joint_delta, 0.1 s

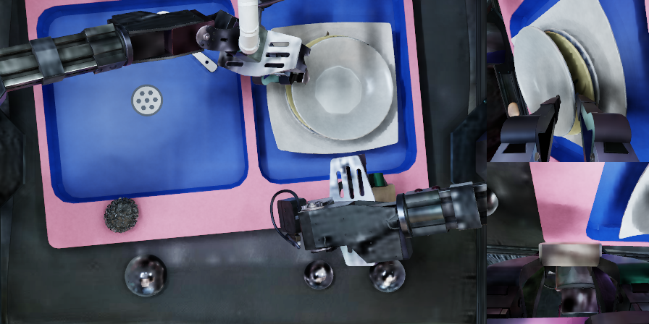R joints 12 11 14 2 99 4, -65 -220 118, 9 -58 -81, 99 14 0, 35. L joints 22 26 3 -47 30 -22, 125 -94 85, -15 -68 -72, 15 70 -69, 15. Camera -2 0 859, -1 -1 -100, 0 -100 1

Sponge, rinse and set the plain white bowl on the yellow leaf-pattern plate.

R497502508502483498465 L513434545524525479501
